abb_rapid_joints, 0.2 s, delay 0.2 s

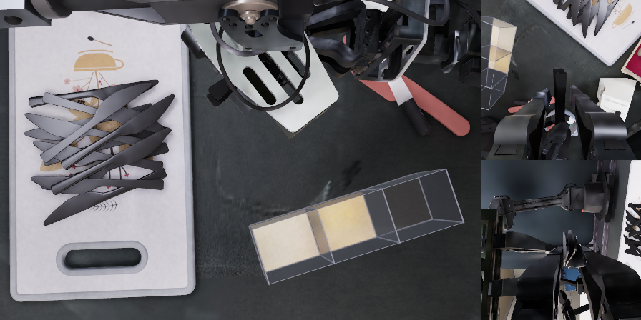R joints -2 -8 61 6 -52 87, 30 -50 220, 12 99 0, 0 0 -100, 10. L joints -1 26 -36 2 99 -37, -8 -6 234, 0 -1 -100, 78 62 0, 22. Camera -116 -2 709, 7 -2 -100, 0 -100 2
T_ROB_R: MoveAbsJ [-1.9,-8.2,60.9,6.1,-52.5,87.3], vmax, fine, tool0;
T_ROB_R: g_MoveTo 10.2;
T_ROB_L: MoveAbsJ [-0.6,25.7,-35.5,1.8,99.4,-36.5], vmax, fine, tool0;
T_ROB_L: g_MoveTo 22.3;

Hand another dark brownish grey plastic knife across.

T_ROB_R: g_MoveTo 0.0;
T_ROB_L: MoveAbsJ [-1.5,22.4,-32.5,2.1,100.2,-37.4], vmax, fine, tool0;
T_ROB_L: g_MoveTo 22.2;
